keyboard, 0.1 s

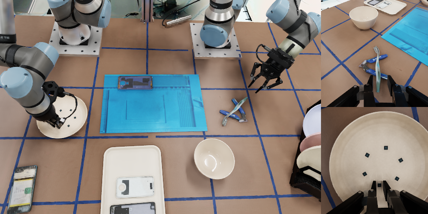R -367 797 337, 0 100 0, 96 0 -28, 17. L 442 706 488, -47 76 -44, -69 -2 72, 32. Camera 814, 6 88 48, 100 -7 0

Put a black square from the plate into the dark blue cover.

R> a1 x2
